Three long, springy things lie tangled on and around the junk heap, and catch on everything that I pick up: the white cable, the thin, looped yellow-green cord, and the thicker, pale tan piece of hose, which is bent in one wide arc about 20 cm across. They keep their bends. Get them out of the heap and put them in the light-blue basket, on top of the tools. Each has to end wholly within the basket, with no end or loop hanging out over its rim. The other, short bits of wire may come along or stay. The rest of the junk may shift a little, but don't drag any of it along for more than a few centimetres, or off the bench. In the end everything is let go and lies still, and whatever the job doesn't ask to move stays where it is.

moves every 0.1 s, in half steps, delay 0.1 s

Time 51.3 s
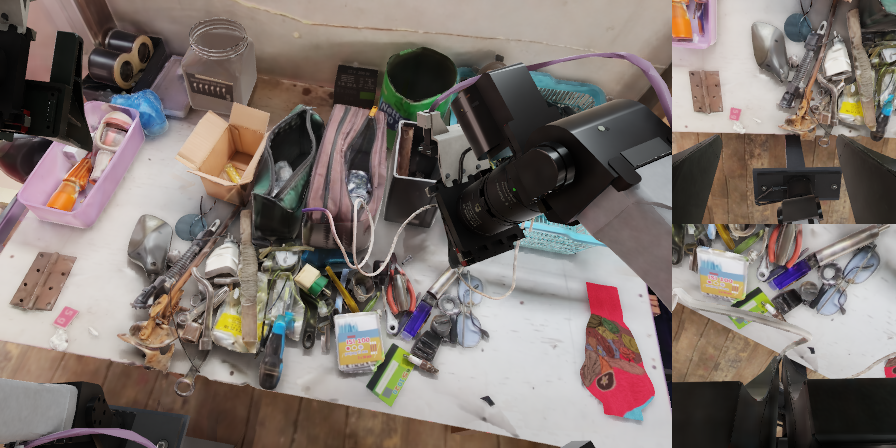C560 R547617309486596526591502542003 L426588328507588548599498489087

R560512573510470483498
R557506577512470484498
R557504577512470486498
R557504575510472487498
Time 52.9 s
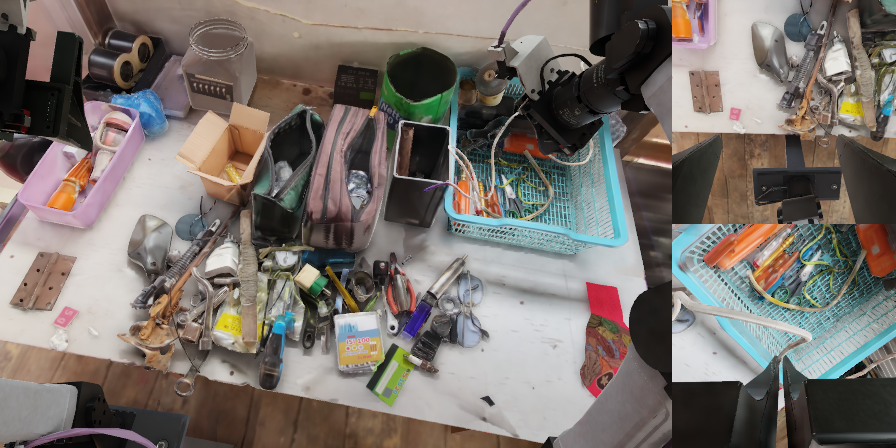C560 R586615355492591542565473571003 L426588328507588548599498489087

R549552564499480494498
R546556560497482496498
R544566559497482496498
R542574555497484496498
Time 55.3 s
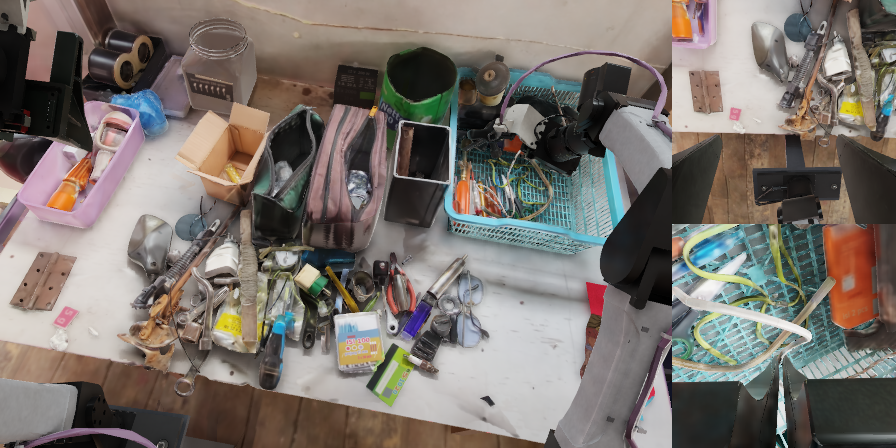C560 R613659380493589544539462584003 L426588328507588548599498489087

R495572480487500506498
R493566481489500506498
R491560481489500506498
R491558479489500506498
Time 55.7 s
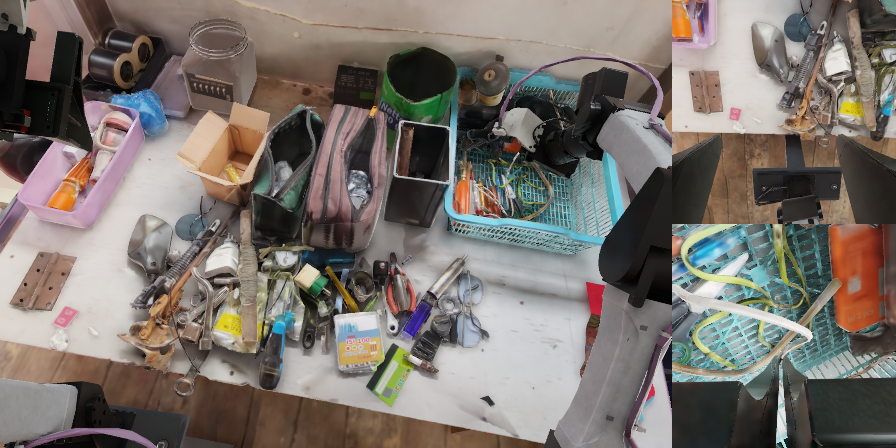C560 R613661380493590544539462584003 L426588328507588548599498489087

R491556479489500506498
R491556479489500506498
R492546483491500505498
R494532489494500503498
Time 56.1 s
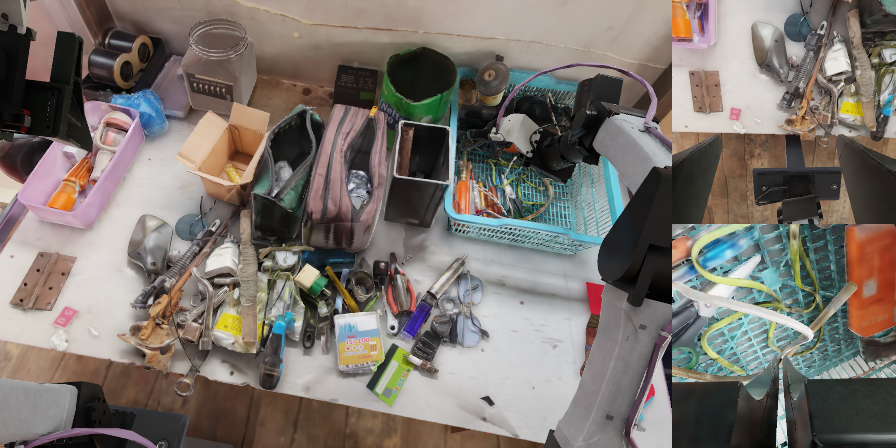C560 R612666378491591540540466585003 L426588328507588548599498489087

R497514496
hold
hold
hold
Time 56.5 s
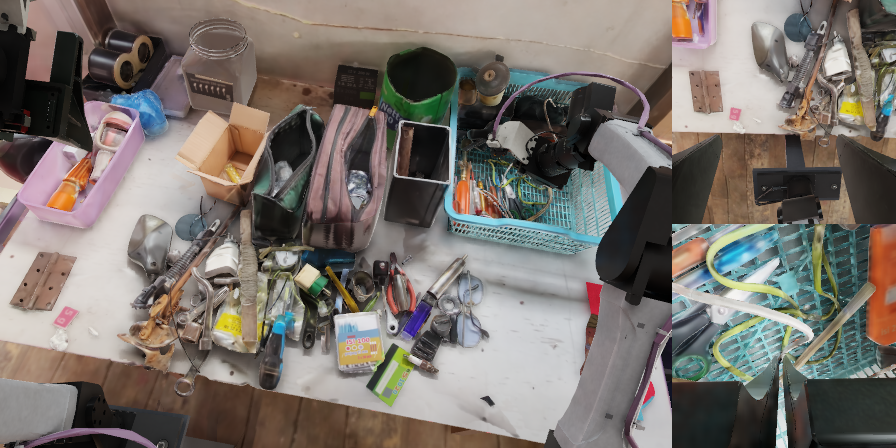C560 R612668377491591539540467586003 L426588328507588548599498489087

hold
R500498500500500500526
R500498500500500500526
R500498500500500500519
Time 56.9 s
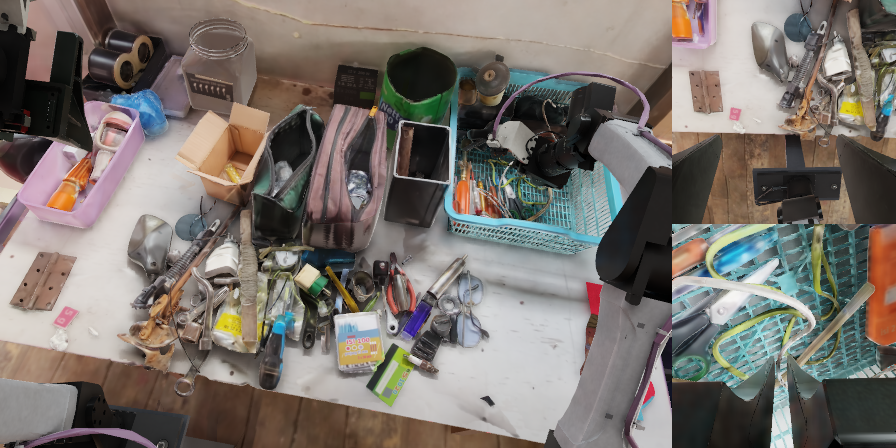C560 R612668377491591539540467586027 L426588328507588548599498489087

hold
hold
hold
R501474492
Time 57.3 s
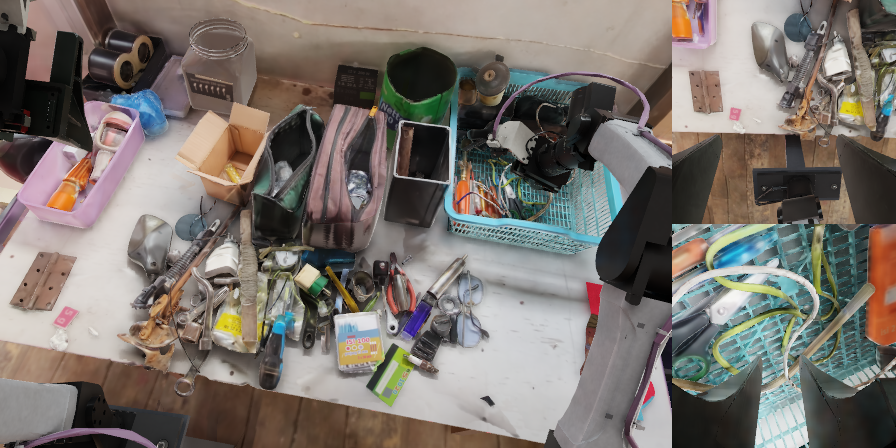C560 R612668377491591539540467586027 L426588328507588548599498489087

R502450484
R503426475
R507398479506500499500
R509358475512500496500
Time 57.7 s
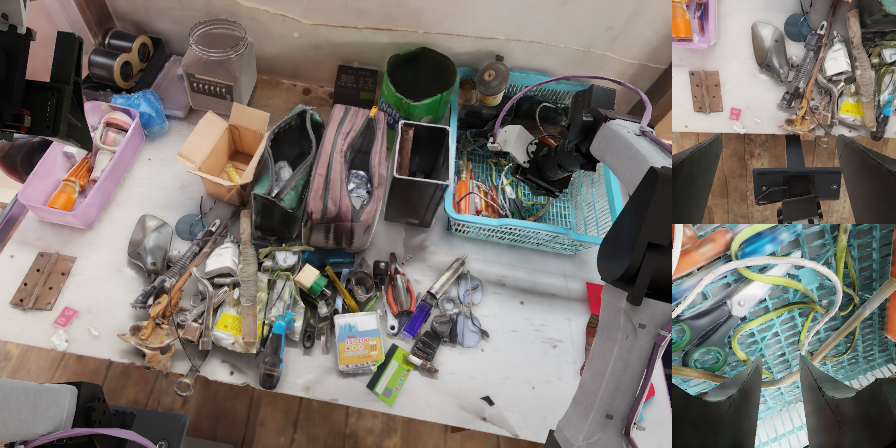C560 R612667372489594534541473587027 L426588328507588548599498489087

R508332471514498496500
R507324465514498496500
R507326465514498496500
R510326468518498496500
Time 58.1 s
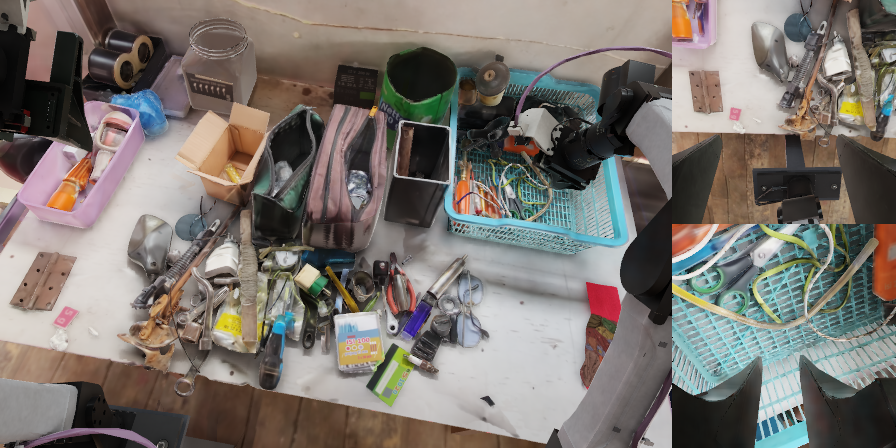C560 R612648364489594532542476587027 L426588328507588548599498489087

R510320470519498493500
R508356487519496493500
R507370493519496493500
R504384483516496496500
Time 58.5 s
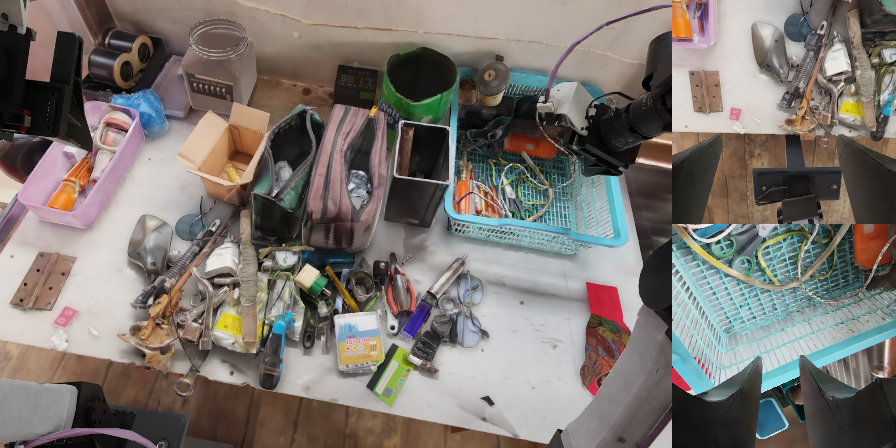C560 R613630359489593534542473587027 L426588328507588548599498489087

R502406488514498496500
R504424499515498494500
R502438502515498494500
R500446500513498494500
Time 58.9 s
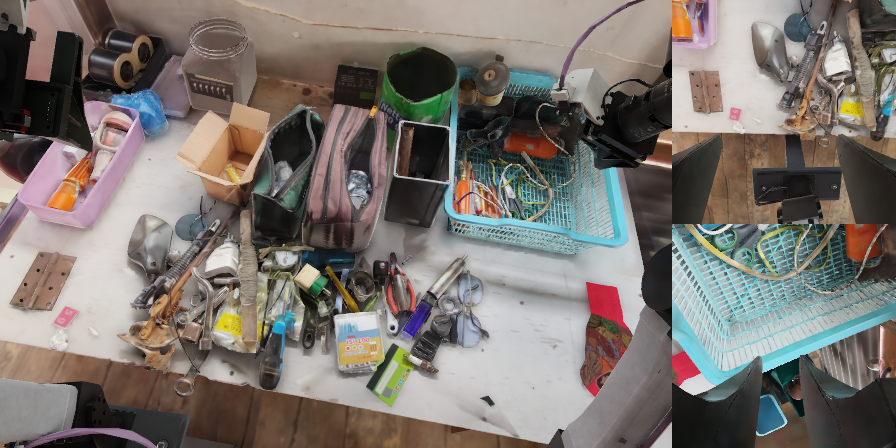C560 R614625358489593534542473587027 L426588328507588548599498489087

R500446500513498494500
R500446498513498494500
R500452500511498494500
R500466500508498497500
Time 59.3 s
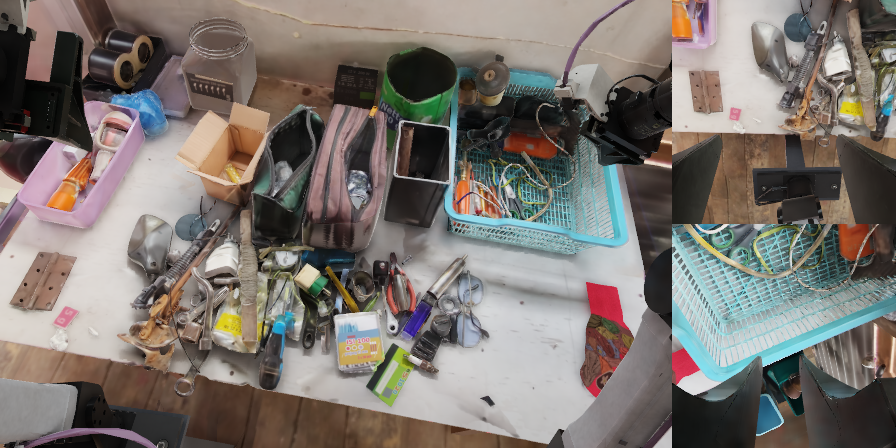C560 R614620358490592538541469586027 L426588328507588548599498489087

R500488502
hold
R500506498
R500506498
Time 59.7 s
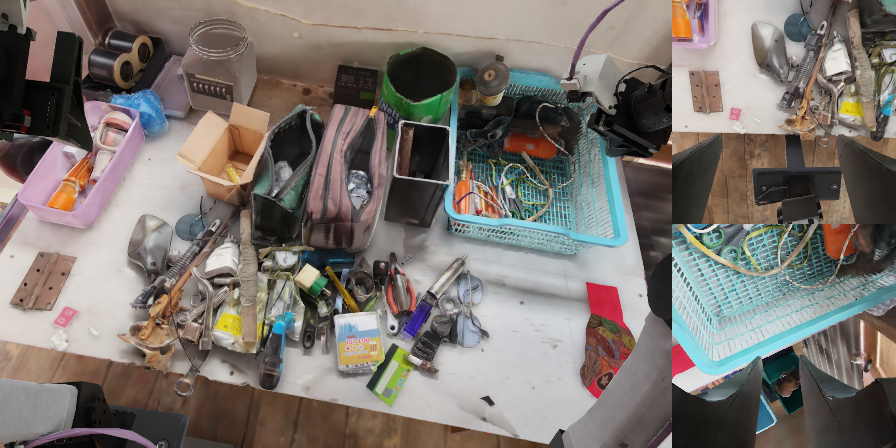C560 R614617358491591540540467585027 L426588328507588548599498489087

R500506500
R500504500
R500504500
R500504502
R500504502
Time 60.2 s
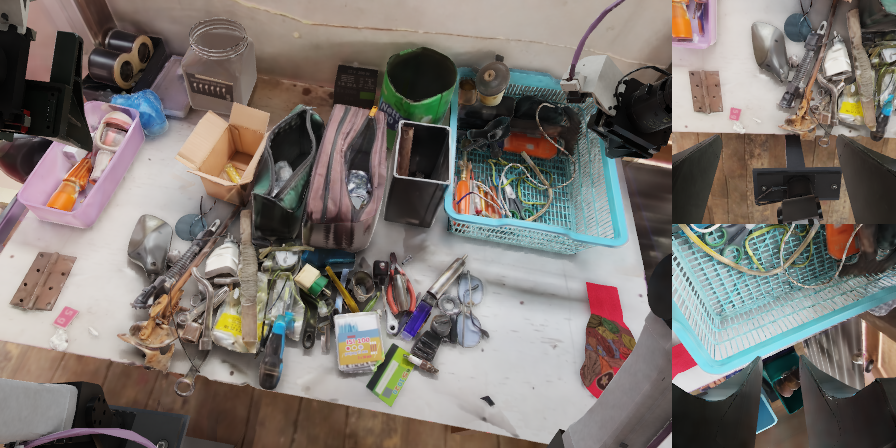C560 R614617358490591540540467586027 L426588328507588548599498489087

R500504502
R500506502
R500506502
R500506500
R500506500
R500506502
R500506500
R500506500
R500506500
R500506500
R500506500
R500506500
R500506500
R500506500
R500506500
R500506500
R500504500
hold
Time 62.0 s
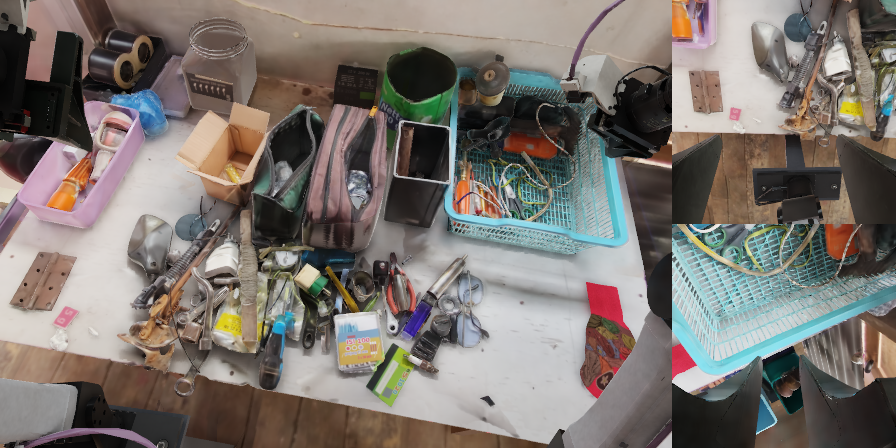C560 R614618358490591540540467586027 L426588328507588548599498489087

done
